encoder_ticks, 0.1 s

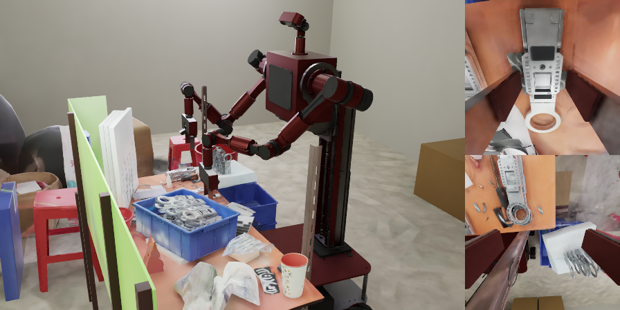R joints 127 -73 -84 -99 13 138 -6, 394 -433 166, 0 -2 -100, 0 -100 2, 92. L joints -111 -128 144 -46 0 86 117, 398 -91 14, -2 -6 -100, -1 100 -6, 53. Camera 940 1741 917, -32 -88 -34, -94 34 0
3498,1216,1093,920,2193,3615,1984,92,780,591,3688,1527,2043,3026,3377,53

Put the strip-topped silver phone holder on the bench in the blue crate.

3498,1216,1093,920,2193,3615,1984,92,780,591,3688,1527,2043,3026,3378,52
